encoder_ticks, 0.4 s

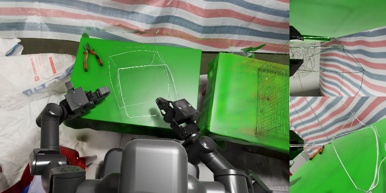R joints 12 -35 36 -120 -146 -14 -11, 405 -46 129, 73 61 -32, -57 28 -77, 3. L joints -12 32 -4 -59 80 67 -44, 460 211 102, 50 -87 -1, -1 -2 100, 33. Camera 59 12 1246, 31 1 -95, 2 -100 -1
2186,1652,2456,683,389,1885,1923,3,1910,2406,2002,1377,2953,2808,1545,33

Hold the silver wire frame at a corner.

2182,1652,2454,683,388,1885,1920,0,1909,2405,2002,1377,2953,2808,1548,33
